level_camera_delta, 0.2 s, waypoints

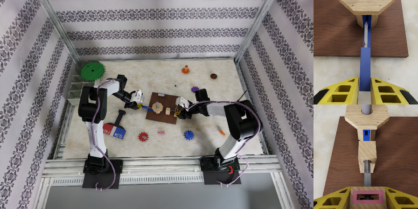R 110 907 474, -80 57 16, 20 0 98, 30. L -107 917 518, 69 71 -13, -19 1 -98, 10. Camera 957, -1 87 50, 100 1 0

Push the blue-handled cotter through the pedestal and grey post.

R501499502500500499495 L503499499500500500490
